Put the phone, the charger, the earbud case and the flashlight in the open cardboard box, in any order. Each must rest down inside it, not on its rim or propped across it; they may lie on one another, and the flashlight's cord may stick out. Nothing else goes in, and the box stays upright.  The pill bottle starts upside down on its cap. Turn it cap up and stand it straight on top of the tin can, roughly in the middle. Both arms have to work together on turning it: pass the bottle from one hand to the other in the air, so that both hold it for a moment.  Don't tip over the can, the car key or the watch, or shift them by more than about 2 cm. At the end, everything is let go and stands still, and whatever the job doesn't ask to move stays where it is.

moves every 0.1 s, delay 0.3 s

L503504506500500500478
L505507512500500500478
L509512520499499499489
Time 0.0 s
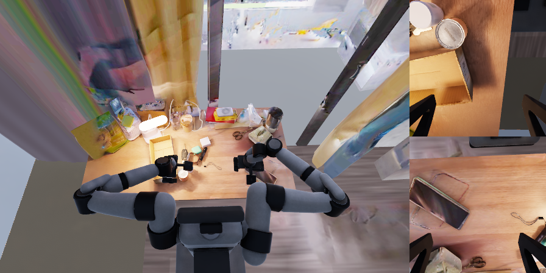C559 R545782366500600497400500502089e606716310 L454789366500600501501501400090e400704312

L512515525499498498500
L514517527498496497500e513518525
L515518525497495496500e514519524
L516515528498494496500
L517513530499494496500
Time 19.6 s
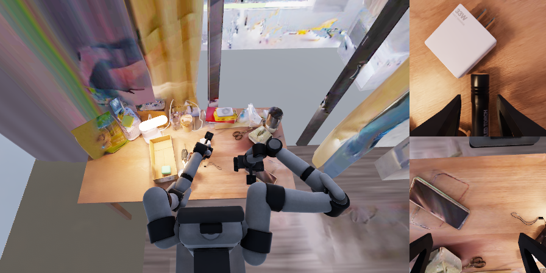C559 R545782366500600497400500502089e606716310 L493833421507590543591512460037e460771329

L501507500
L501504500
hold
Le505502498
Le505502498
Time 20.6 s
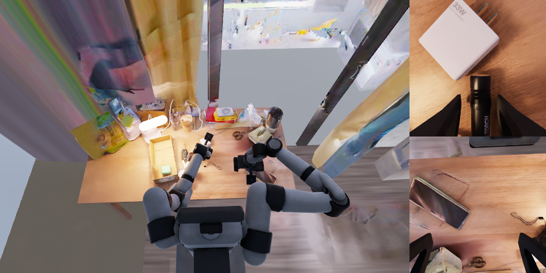C559 R545782366500600497400500502089e606716310 L493835421507590544591513460037e462772328

L502499500
L502499500
L502499500
hold
L501499500500500500468
L501499500500500500468
L500500501500500500482
L500500501500500500486
L500500500500500500486
L500501499500500500486
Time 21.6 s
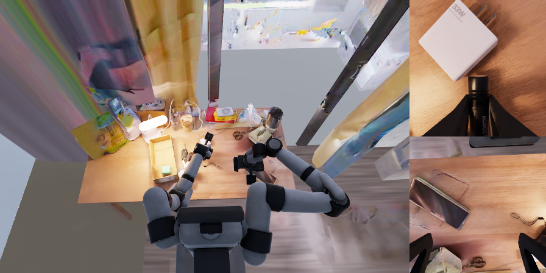C559 R545782366500600497400500502089e606716310 L493835421507590544591512460020e462772328

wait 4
L502500501
L504500501
L508500501
L510500502
L507500501
L504500501
L503494501
L505487501500501501490
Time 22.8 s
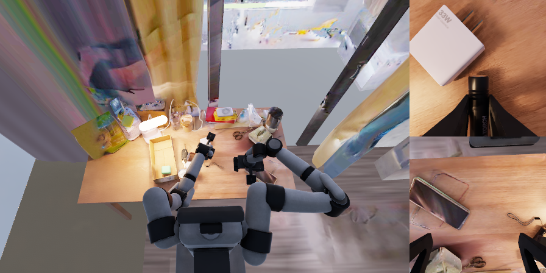C559 R545782366500600497400500502089e606716310 L497835421508590543591511460020e464771329

L503479501500502501490
L503474502501503502490
L491473503501504502490
L479477502500504502490
L468480503501503502490
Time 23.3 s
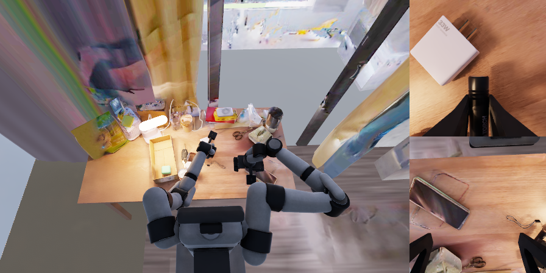C559 R545782366500600497400500502089e606716310 L499830421508590542591512459020e464770330

L466482502501504502490
L465484501500504502490
L464485502500503503490
L465486503501503502490
L464487503501503502490
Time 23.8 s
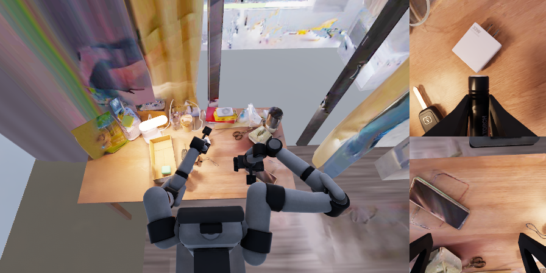C559 R545782366500600497400500502089e606716310 L488819422510590543587513453020e452769330

L462489502500503502490
L462489503500503502490
L462491504501503502490
L461491505502503502490
L461495503501503502490
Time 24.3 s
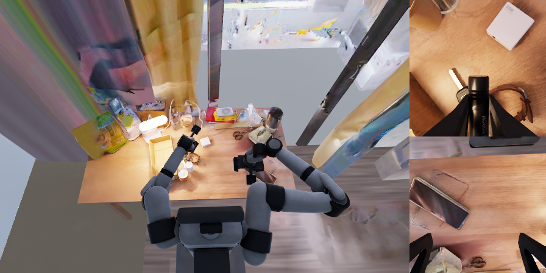C559 R545782366500600497400500502089e606716310 L472813421510591541584515447020e437764329

L461496503501503502490
L461497504501503502490
L461498504502503502490
L461501504502504502490
L461504502501504502490
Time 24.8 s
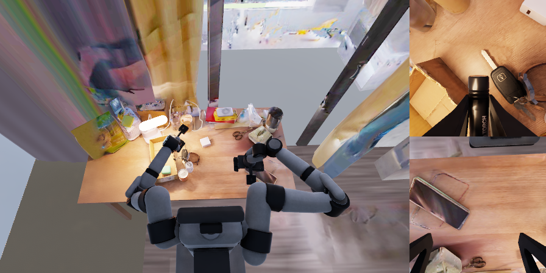C559 R545782366500600497400500502089e606716310 L456811422511590541581517443020e424758327

L467512501501503502490
L472516503502502502490
L484527501501502501490
L490533500500502501490
L494523500
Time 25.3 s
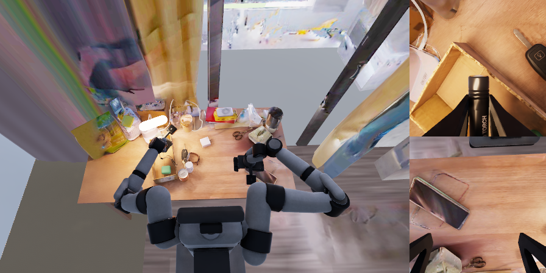C559 R545782366500600497400500502089e606716310 L439813424512589544575521438020e414752323

L500516501
L501515504502501500490
L499518503
L498514500
L498510501
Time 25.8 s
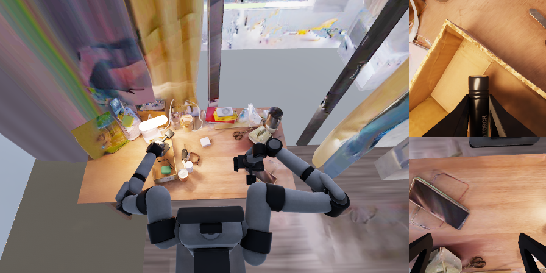C559 R545782366500600497400500502089e606716310 L435824424513588545574522436020e416755322

L498508503
L498508503
L498506502
L499504502501501501490
L498504502
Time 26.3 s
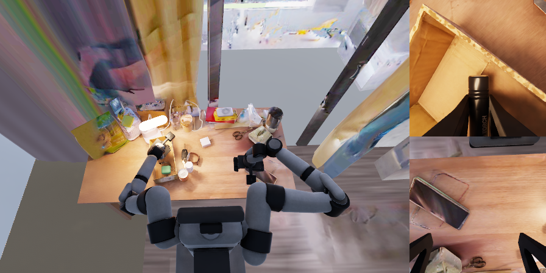C559 R545782366500600497400500502089e606716310 L435830424513588545574521436020e418757322

L498506502
L498506501
L499504501
L499502502
L498502501
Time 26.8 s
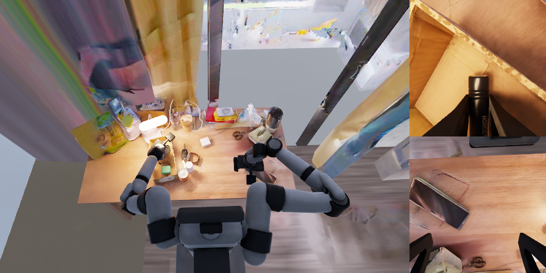C559 R545782366500600497400500502089e606716310 L435833425513588545573522436020e419758323

L498501501
L498500501
L498500501
L498500501
L498500501
L498500501
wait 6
L500500500500500500514
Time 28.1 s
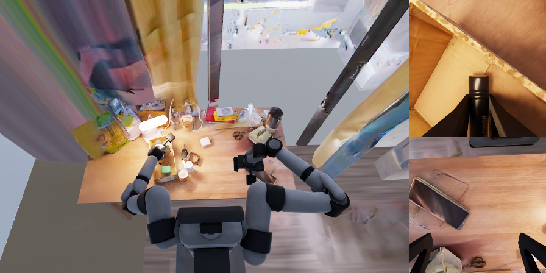C559 R545782366500600497400500502089e606716310 L435833425513588546573523436020e420758323

L500500500500500500511
L500500500500500500508
hold
hold
hold
hold
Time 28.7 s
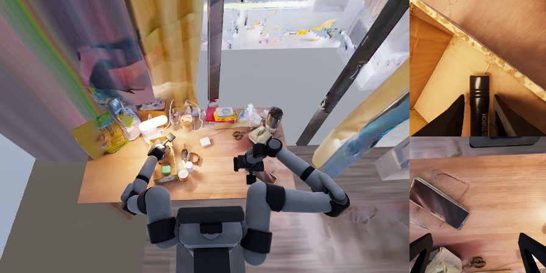C559 R545782366500600497400500502089e606716310 L435833425513588546573523436030e420758323

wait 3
L500493500
L500486499
L500475498
L499469497500501500500
L505466498500503500500
L511467498499505500500
L520472499499506500500
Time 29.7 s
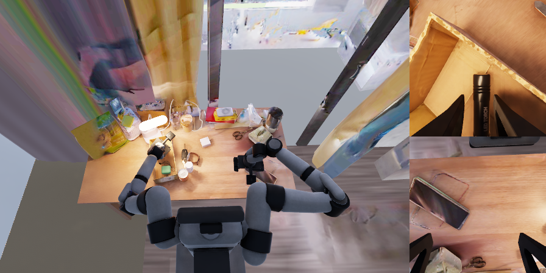C559 R545782366500600497400500502089e606716310 L435829425513588546573523436030e418757322

L524476500499507500500
L531484501498508499500
L533489503498508499500
L535497505498508499500
L535503505498508499500
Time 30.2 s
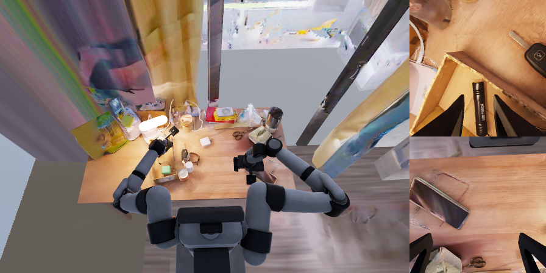C559 R545782366500600497400500502089e606716310 L443813425516588545566524429030e414751323

L534507506498508498500
L536506507498508498500
L536506507498508498500
L538505507498509498500
L536506507498509498500
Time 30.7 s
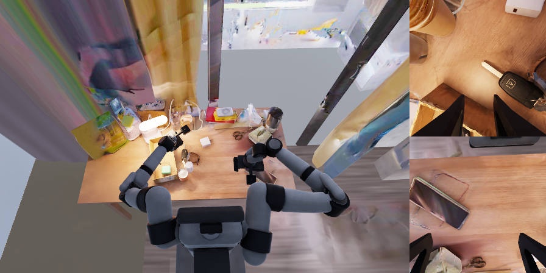C559 R545782366500600497400500502089e606716310 L459815427523589539556520420030e420750330

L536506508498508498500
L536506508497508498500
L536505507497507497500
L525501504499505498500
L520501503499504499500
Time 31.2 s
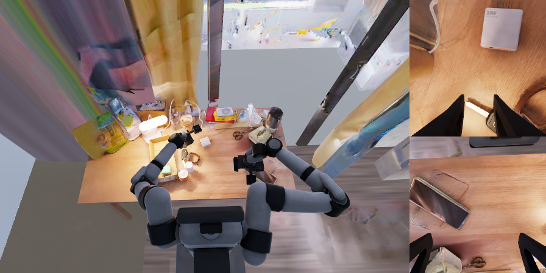C559 R545782366500600497400500502089e606716310 L475819431530590532545516412030e430750337

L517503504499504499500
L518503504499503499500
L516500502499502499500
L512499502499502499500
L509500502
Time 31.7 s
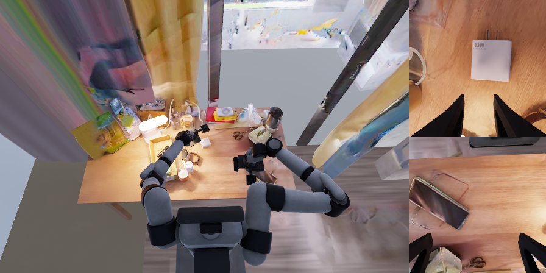C559 R545782366500600497400500502089e606716310 L486822434534590527538513409030e439749342

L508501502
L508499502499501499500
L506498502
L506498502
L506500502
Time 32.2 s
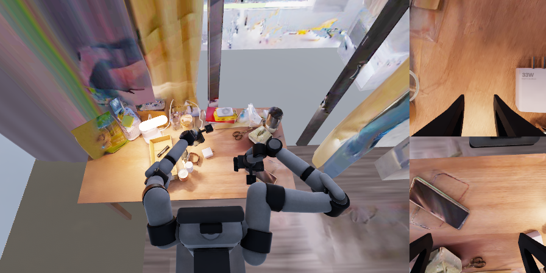C559 R545782366500600497400500502089e606716310 L490823434535590526536512408030e444749344

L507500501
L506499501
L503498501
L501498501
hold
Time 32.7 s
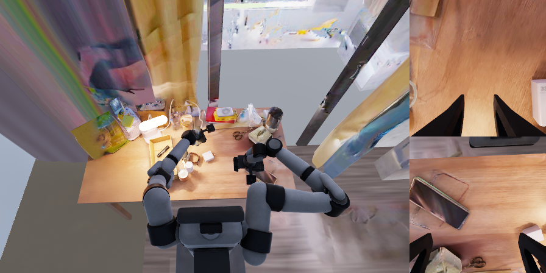C559 R545782366500600497400500502089e606716310 L493824435536590525536511407030e447748345

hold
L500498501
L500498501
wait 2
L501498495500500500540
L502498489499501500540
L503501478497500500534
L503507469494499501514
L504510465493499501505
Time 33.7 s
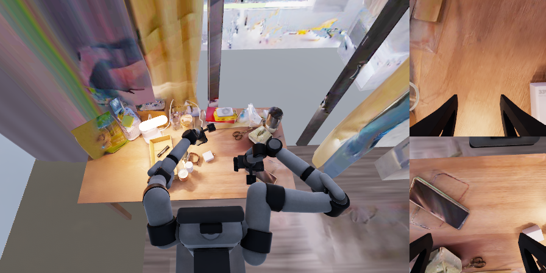C559 R545782366500600497400500502089e606716310 L494822435536590526535512407054e446749344

L505508466493498501500
L506509468494497501500
L506512471495497501500
L503512479496498501500
L501514485497498501500
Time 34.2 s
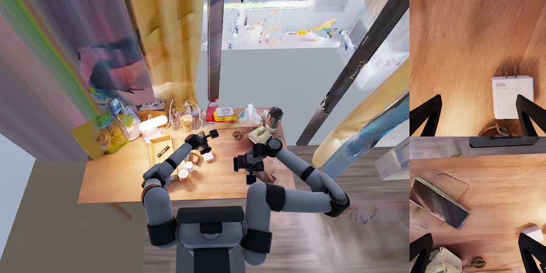C559 R545782366500600497400500502089e606716310 L498823422535592519537505407077e441751341

L501514489498498501500
L503515488497498500500
L503511491
L502510495
L501509497
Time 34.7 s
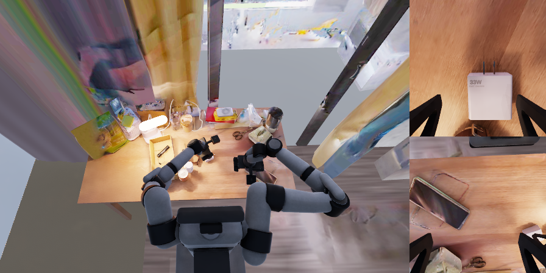C559 R545782366500600497400500502089e606716310 L499827415532593516540502408077e440754338

L501510497
L501509497499499500500
L501506498
L501506498
L500507499
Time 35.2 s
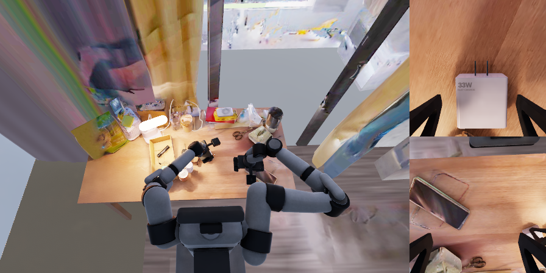C559 R545782366500600497400500502089e606716310 L499832413532594514541499409077e442756338

L500509498
L500506498
L501503498
hold
hold
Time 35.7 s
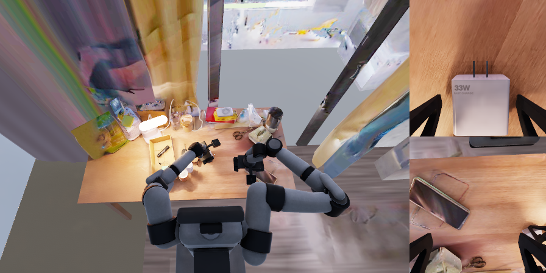C559 R545782366500600497400500502089e606716310 L499835412532594514541499409077e443757337

hold
hold
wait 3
L500500500500500500460
L500500501500500500460
L500500501500500500471
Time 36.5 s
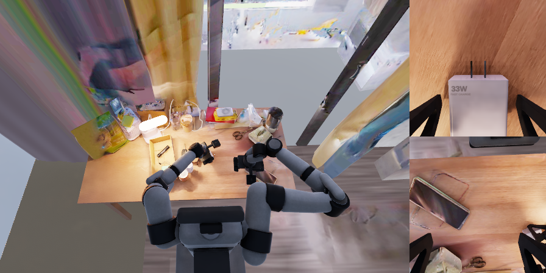C559 R545782366500600497400500502089e606716310 L499835412532594513541499409077e443757337

L500500500500500500483
L499500500500500500483
L499500500500500500483
hold
hold
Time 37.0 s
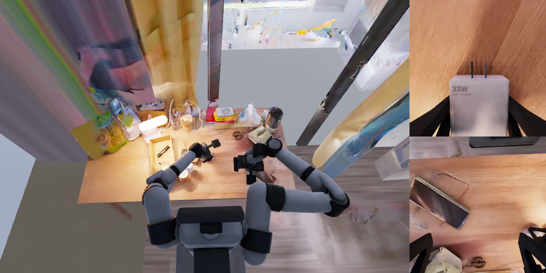C559 R545782366500600497400500502089e606716310 L500835412532594514541499409052e443757337

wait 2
L500492500
L499485500
L495478501
L491473503501501499490
L482472503
L474476502500500499490
L467480502500499499490
L465481503
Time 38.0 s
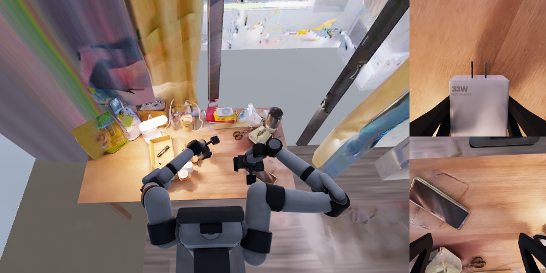C559 R545782366500600497400500502089e606716310 L498826413534593516541501409052e438755337

L465483503500499499490
L466483502
L465486501500499499490
L465488500500498499490
L464491499500497500490
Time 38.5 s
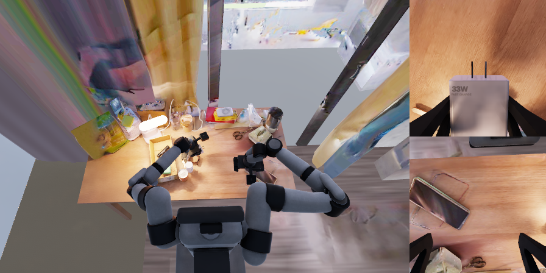C559 R545782366500600497400500502089e606716310 L483817414535592517542500409052e425749334

L465494497500497500490
L465496495499496499490
L464495494499496499490
L464496494500495500490
L465499493500494501490
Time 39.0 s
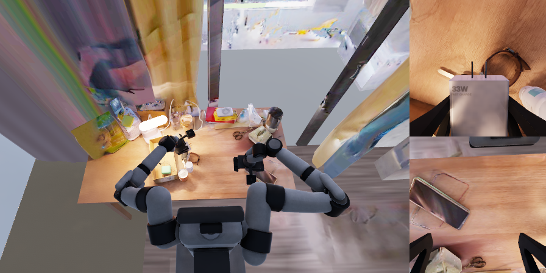C559 R545782366500600497400500502089e606716310 L465811415535591520546502411052e415745328

L466504492500493501490
L465507492500492502490
L467512490500490503490
L470517489500488503490
L478524489500487503490
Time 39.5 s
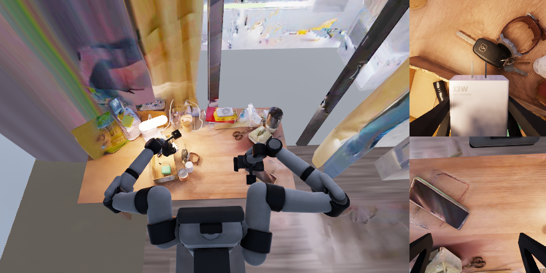C559 R545782366500600497400500502089e606716310 L447810412532591525555503417052e407743321

L485528489499486503490
L496518492499492501490
L505515496500493500490
L503516499501491502490
L505517499500492502490
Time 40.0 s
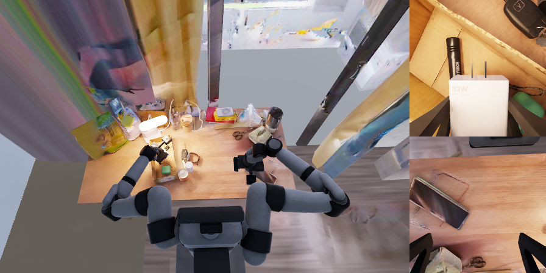C559 R545782366500600497400500502089e606716310 L434820408520593532571508430052e406748315

L505515496499495501490
L502511498499496501490
L501509499500496501490
L500508499500496501490
L500508499500496501490
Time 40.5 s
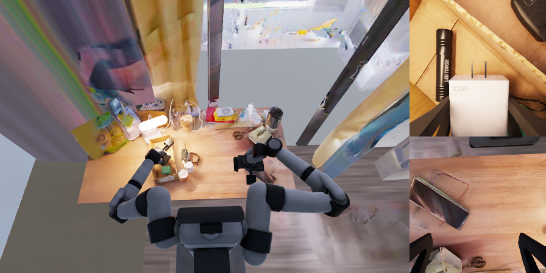C559 R545782366500600497400500502089e606716310 L436826407514593534578511439052e410755314

L500507499499497501490
L500505499
L500505499500498501490
L500506499500497502490
L501507498
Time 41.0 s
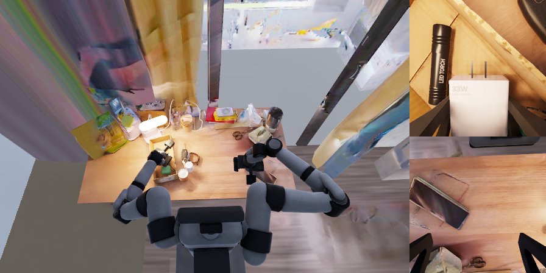C559 R545782366500600497400500502089e606716310 L437830407511593535581512443052e413758314

L500504499
hold
hold
hold
L500501500500500500514
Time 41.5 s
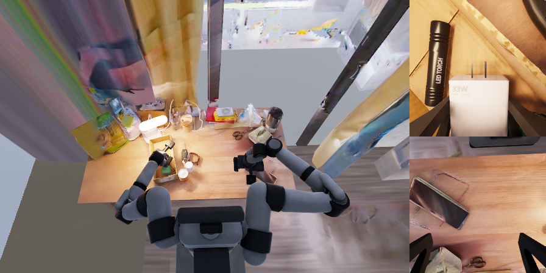C559 R545782366500600497400500502089e606716310 L437831407509593536583513445052e414760314

L500501500500500500512
L501500500500500500510
hold
hold
hold
hold
